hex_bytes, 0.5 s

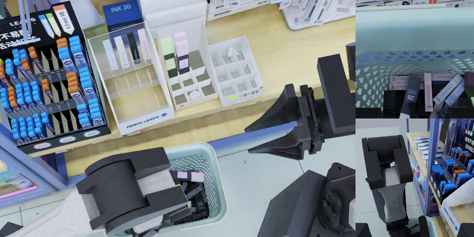R 117 579 193, -96 26 -9, -9 0 100, 31. L -94 1023 168, -18 81 56, 98 8 20, 20. Camera 775, 0 93 37, 100 0 0

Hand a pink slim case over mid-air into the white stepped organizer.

80080080080080080093A78281A9107EF8197FCB73
